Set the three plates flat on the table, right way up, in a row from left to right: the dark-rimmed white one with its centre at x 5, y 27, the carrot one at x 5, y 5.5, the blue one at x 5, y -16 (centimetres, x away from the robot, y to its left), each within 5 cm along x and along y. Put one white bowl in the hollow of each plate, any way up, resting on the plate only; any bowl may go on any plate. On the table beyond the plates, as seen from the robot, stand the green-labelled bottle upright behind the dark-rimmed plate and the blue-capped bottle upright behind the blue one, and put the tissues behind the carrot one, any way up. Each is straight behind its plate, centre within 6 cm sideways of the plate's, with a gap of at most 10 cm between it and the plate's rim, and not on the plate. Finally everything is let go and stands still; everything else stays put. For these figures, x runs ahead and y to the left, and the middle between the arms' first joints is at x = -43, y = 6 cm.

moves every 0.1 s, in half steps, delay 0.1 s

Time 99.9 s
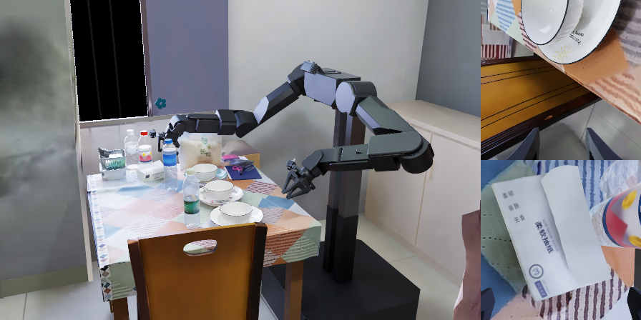C520 R408677737454589501462479590099e499641775 L538669613428563472550576541033e631611582

R502500488
R499498496
hold
hold
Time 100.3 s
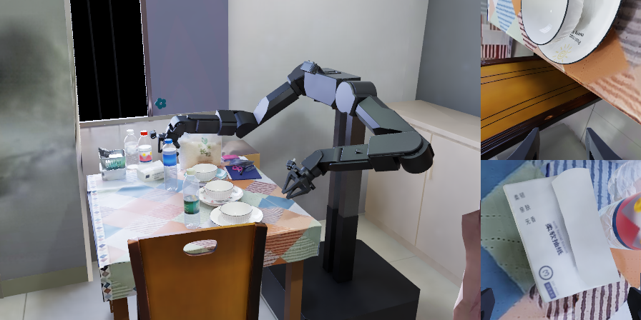C520 R408678735454589501461479590099e498641774 L538669613428563472550576541033e631611582

R497510503501496496500
R492520510504492495500
R489526519505492493500
R489530524505492491500
R491518524504498495500
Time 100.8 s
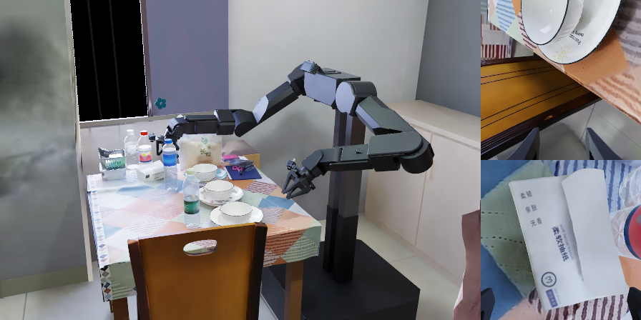C520 R407681735457590498453479586099e497640774 L538669613428563472550576541033e631611582

R496506522
R499500515
R497500514
R497500514
R497500514
R498500512
R498500512
R498500512
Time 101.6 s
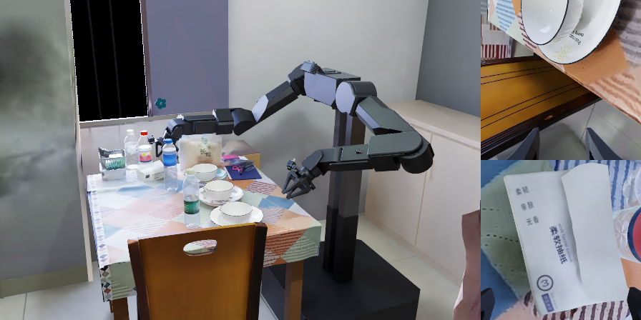C520 R407683736458591499452480586099e496638774 L538669613428563472550576541033e631611582

R498500510
R501500504
hold
hold
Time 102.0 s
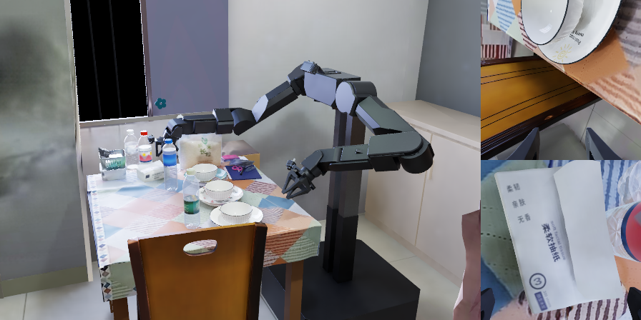C520 R406683737458591499453479586099e496638774 L538669613428563472550576541033e631611582

hold
R495508507
R492518516
R490532526
R485536529
R487536523
